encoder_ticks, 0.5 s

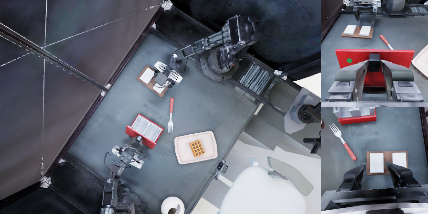R joints -52 -3 51 -121 -32 82, 191 -189 56, 2 57 -82, 100 -4 0, 62. L joints 35 -17 55 -99 26 116, 126 113 164, 5 -87 -49, -100 -6 0, 22. Camera 81 -21 1182, 4 -6 -100, -83 -55 -1
1459,2010,2624,668,1689,2985,62,2441,1854,2672,925,2340,3367,22

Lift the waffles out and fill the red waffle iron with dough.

1454,2044,2631,729,1718,2930,63,2440,1855,2670,946,2336,3350,0
